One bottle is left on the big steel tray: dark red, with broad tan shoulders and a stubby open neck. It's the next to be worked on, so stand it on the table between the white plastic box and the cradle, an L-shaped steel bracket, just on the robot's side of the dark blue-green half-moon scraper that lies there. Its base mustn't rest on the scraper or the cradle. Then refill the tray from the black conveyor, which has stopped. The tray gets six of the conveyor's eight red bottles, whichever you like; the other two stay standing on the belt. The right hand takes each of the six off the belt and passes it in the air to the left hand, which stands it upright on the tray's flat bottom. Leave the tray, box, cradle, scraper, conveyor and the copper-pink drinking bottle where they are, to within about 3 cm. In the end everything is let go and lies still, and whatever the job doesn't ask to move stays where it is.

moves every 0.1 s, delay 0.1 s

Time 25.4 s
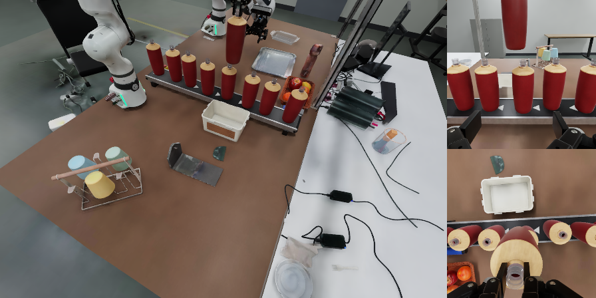C554 R513572463499600500410499544024e398527469 L542626534459526413409500542089e525537677

R479508459501497499490
R480509460501497499490
R480512460501497499490
R480514460501497499490
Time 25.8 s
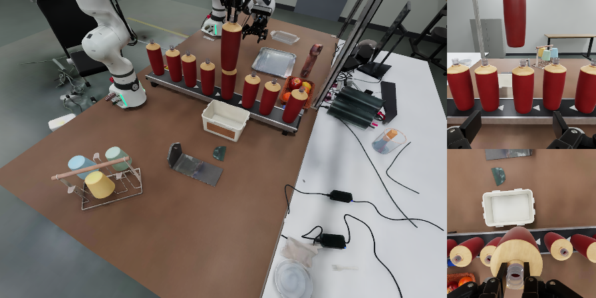C554 R508573450499600500410499544024e393526467 L542626534459526413409500542089e525537677

R480516462500497499490
R480519463500497499490
R480521463500497499490
R480522464500497499490
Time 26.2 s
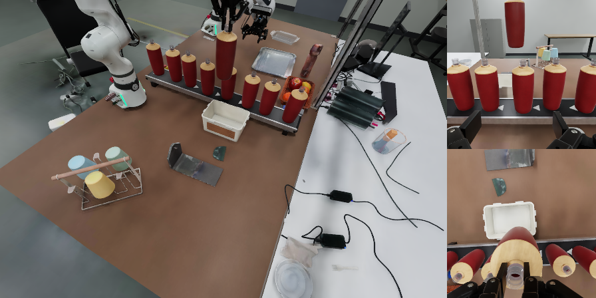C554 R503577437499600500411499545024e390525466 L542626534459526413409500542089e525537677

R480525464500497499490
R480527465500497499490
R481528467500497499490
R481529467500497499490
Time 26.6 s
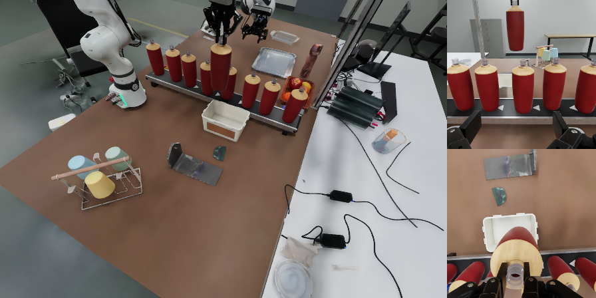C554 R498583425498600500411498545024e387525466 L542626534459526413409500542089e525537677

R481530467500496498490
R481529468500496498490
R481529468500496499490
R481529469499497499490
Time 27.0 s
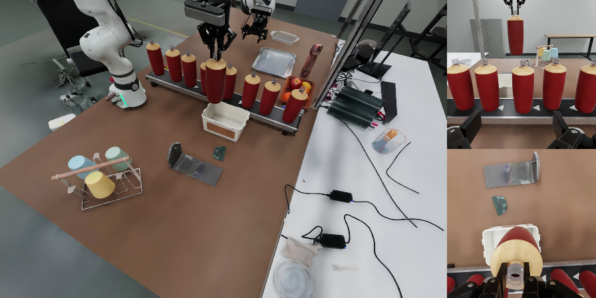C554 R494592414499600501411499545024e386525464 L542626534459526413409500542089e525537677

R482528470499497499490
R482530469499497499490
R482531468499496499490
R483531469499496500490
